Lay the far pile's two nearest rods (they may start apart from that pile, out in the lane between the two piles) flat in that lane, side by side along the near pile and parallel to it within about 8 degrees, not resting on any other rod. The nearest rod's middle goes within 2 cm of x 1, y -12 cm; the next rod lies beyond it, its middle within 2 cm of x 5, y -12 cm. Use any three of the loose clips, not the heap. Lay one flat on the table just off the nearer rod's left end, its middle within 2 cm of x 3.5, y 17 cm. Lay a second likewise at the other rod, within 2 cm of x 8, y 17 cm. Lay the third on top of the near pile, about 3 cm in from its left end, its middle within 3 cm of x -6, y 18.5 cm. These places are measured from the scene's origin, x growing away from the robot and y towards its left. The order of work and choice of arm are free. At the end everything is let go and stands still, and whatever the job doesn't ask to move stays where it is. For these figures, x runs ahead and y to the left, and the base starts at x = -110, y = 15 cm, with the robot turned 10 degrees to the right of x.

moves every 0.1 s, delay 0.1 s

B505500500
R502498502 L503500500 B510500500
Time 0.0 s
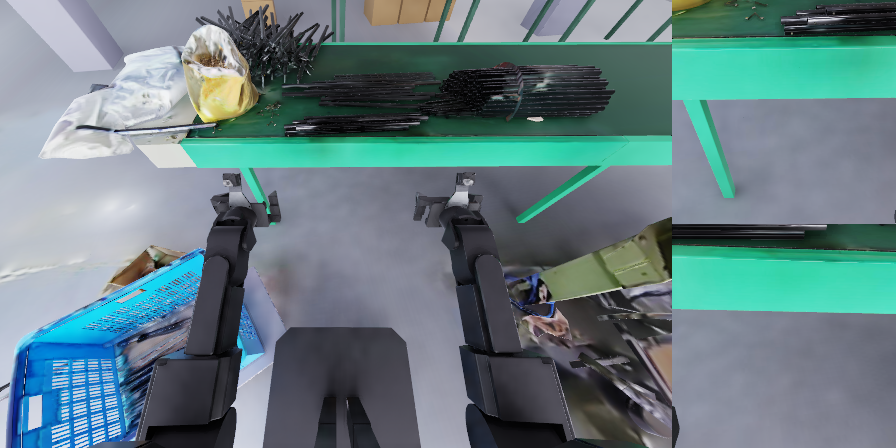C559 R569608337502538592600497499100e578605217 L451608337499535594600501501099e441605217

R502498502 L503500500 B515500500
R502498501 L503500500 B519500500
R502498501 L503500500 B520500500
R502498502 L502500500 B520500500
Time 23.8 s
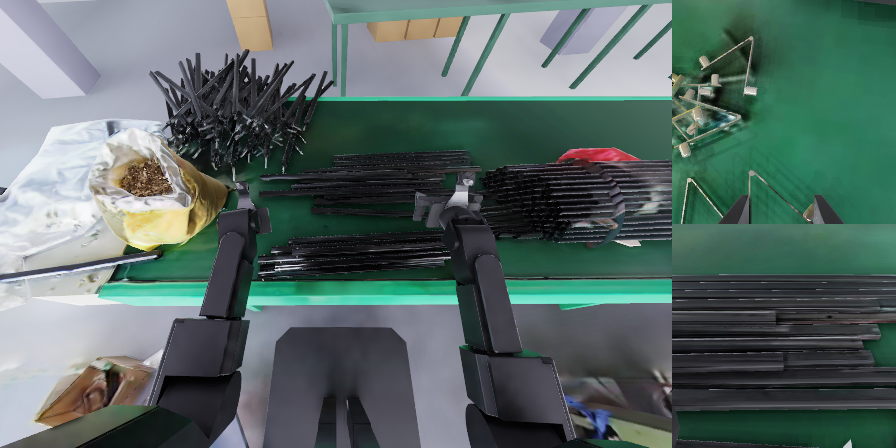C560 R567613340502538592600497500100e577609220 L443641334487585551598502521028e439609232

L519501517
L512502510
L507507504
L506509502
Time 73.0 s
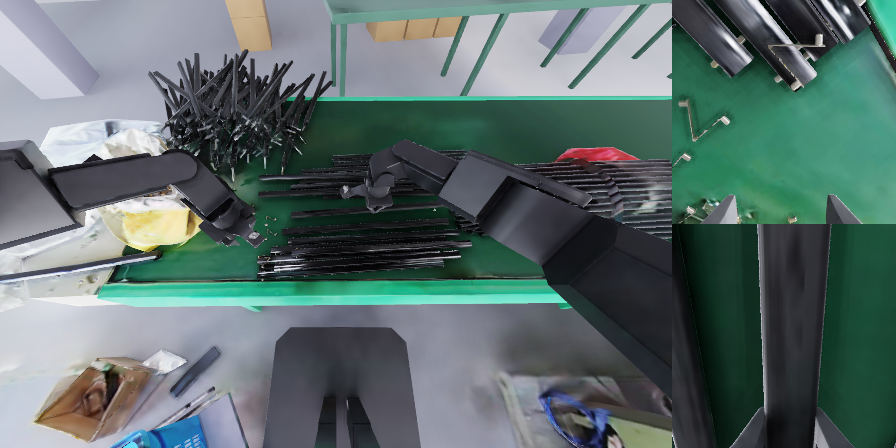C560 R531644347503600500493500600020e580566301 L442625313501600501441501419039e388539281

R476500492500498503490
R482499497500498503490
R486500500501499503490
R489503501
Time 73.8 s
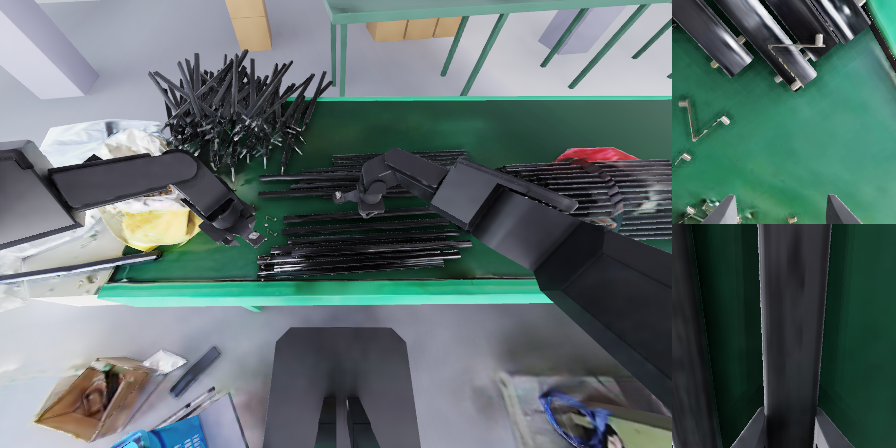C560 R525647344500600500492499600019e578568300 L442625313501600501441501419039e388539281

R494501500
R494500500
R493500500
R493500500
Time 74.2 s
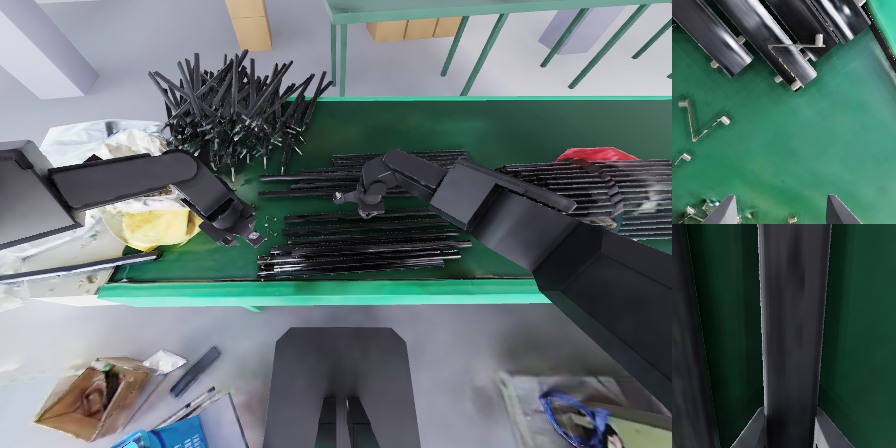C560 R525648344500600500493500600019e578569300 L442625313501600501441501419039e388539281

R494499500
R495499500
R495499500
R495499500
R495499500
R496499500
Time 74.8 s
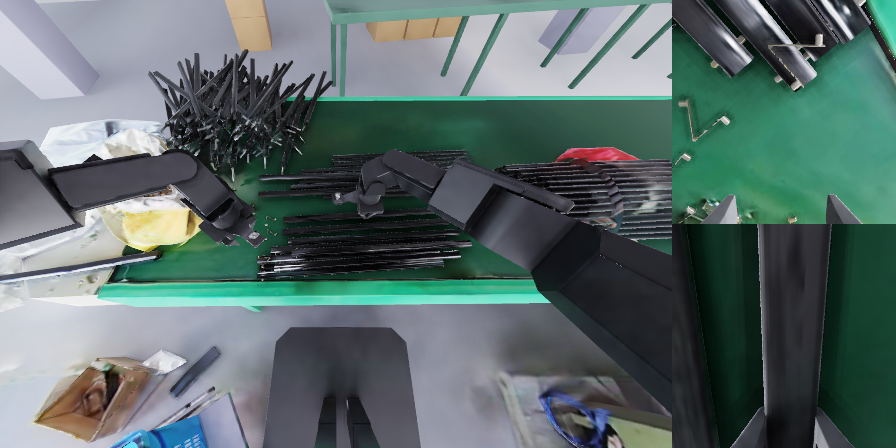C560 R525648344500600500493500600019e577569300 L442625313501600501441501419039e388539281

R496499500
R497498500
R498499500
R500499501
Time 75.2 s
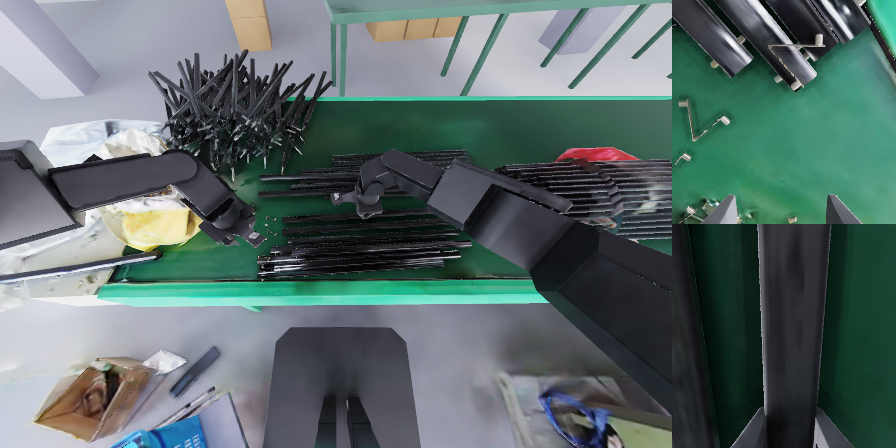C560 R524648344500600500492500600019e576569300 L442625313501600501441501419039e388539281

hold
R499499501500500500514
R499499501500500500513
R499499501500500500511
R502499501
R503499501
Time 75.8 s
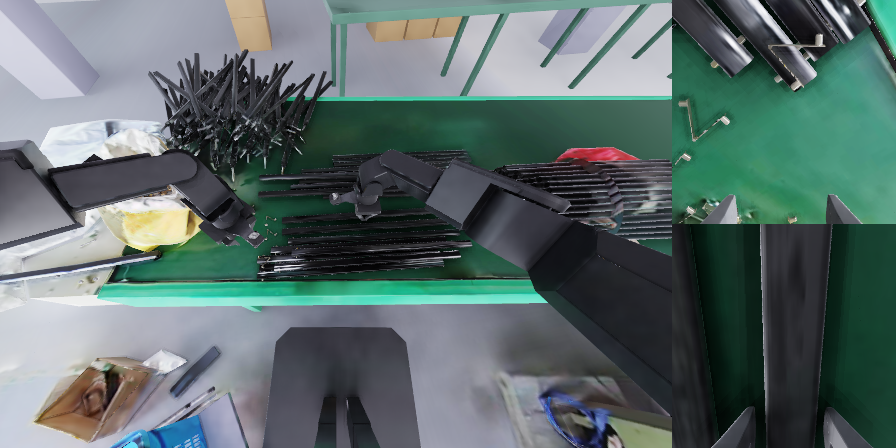C560 R523648344499600500492500600030e576569300 L442625313501600501441501419039e388539281

R503499501
R503499501
R503484501
R504469501
R510456498
R522451496
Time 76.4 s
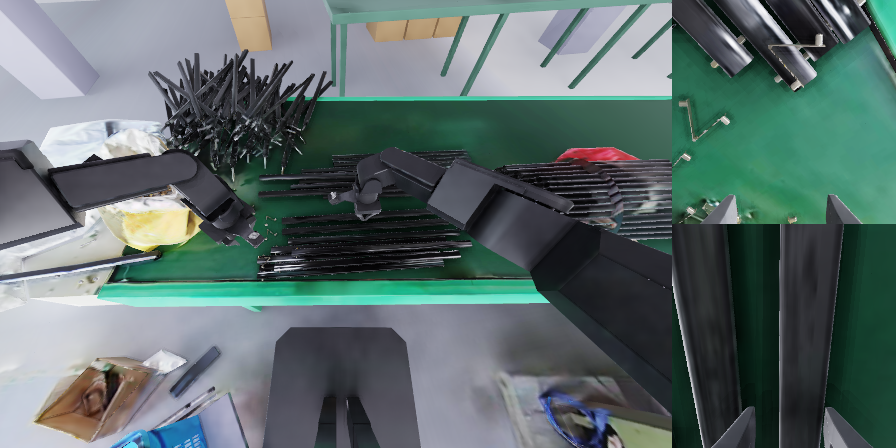C560 R523643342502600497491503600031e579568300 L442625313501600501441501419039e388539281

R535456491503500502500
R538462486503499502500
R524476491e535482493
R508490496e516487500
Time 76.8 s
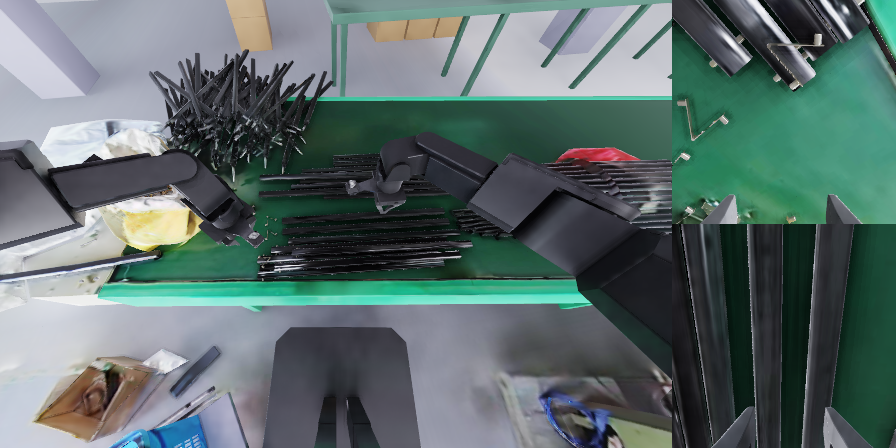C560 R535628338500600499493501600031e594565296 L442625313501600501441501419039e388539281

R502495499
R499491503
R500492503
R500493503
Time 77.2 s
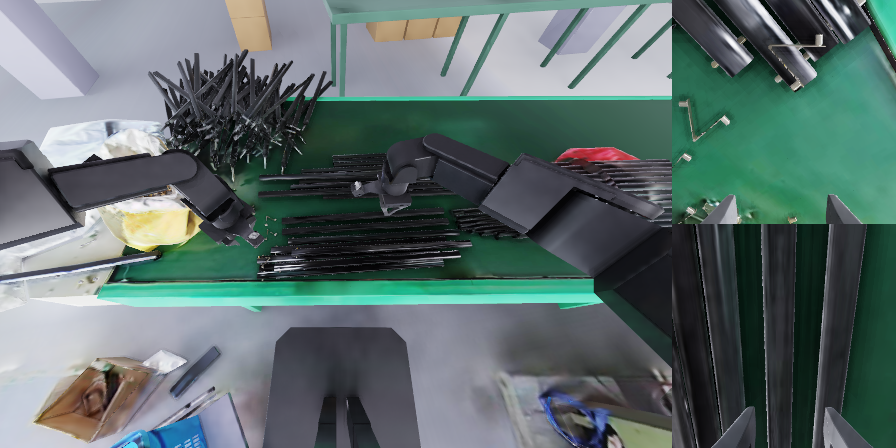C560 R537628336500600499492501600031e597563295 L442625313501600501441501419039e388539281

R500493503
R500493503
R500493503
R500493503
R500493503
R501495502
R501497501
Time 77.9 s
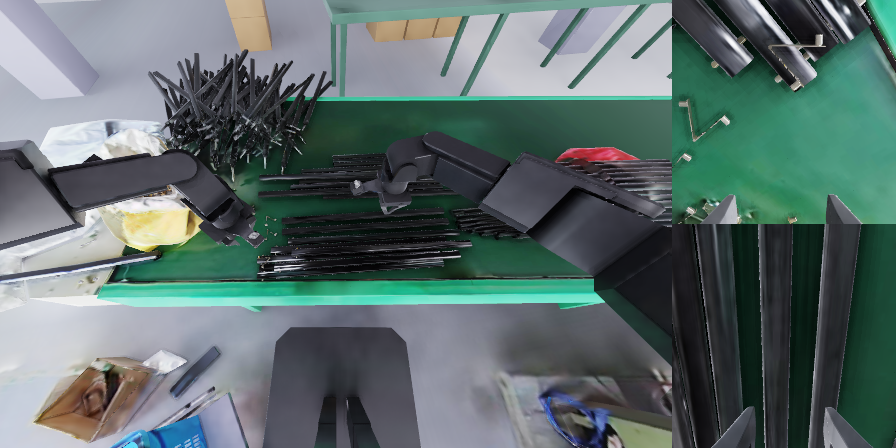C560 R536627337500600500492500600031e597563295 L442625313501600501441501419039e388539281

hold
hold
hold
hold
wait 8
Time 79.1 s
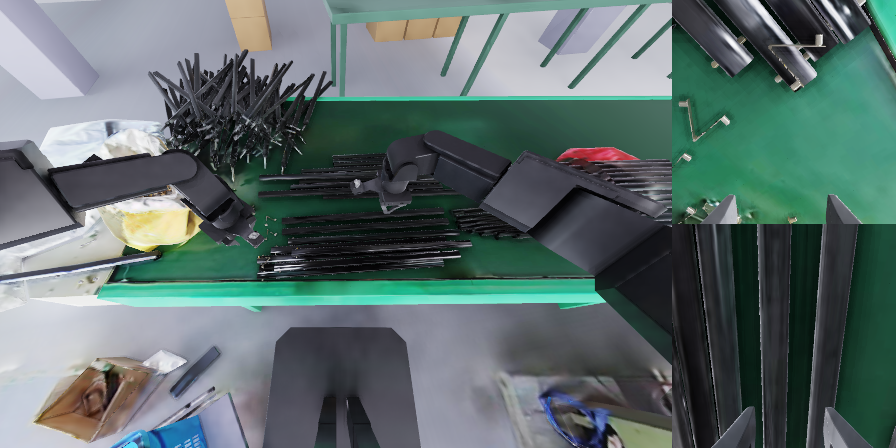C560 R536626337500600500491500600031e598563295 L442625313501600501441501419039e388539281

done
